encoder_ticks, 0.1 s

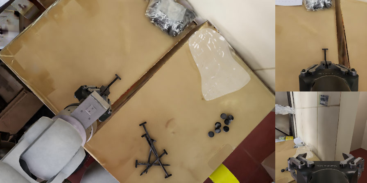R joints -104 59 70 135 42 -33 -22, 420 -334 205, 93 27 -25, 27 -96 0, 102. L joints 137 52 -68 -91 -106 28 3, 566 139 9, 31 -31 -90, -70 -71 1, 3. Camera 596 150 729, -5 -12 -99, 1 -99 12
860,2715,2850,3580,2528,1669,1794,102,3608,2635,1273,1008,837,2363,2082,3

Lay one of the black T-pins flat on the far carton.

860,2715,2850,3580,2528,1669,1794,102,3606,2640,1280,1010,836,2360,2083,0
